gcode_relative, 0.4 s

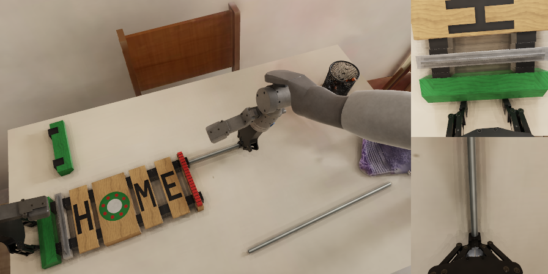R 530 -234 11, 17 17 -97, 98 3 17, 0. L 456 353 18, 4 -25 -97, -100 -3 -3, 55. Camera 121 20 811, 50 -18 -85, -33 -94 0

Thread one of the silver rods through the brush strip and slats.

T1 G91 G1 X-0.4 Y23.9 Z0.1
T2 G91 G1 X0.0 Y0.0 Z0.0 A0.0 B0.0 C0.0 S55.7
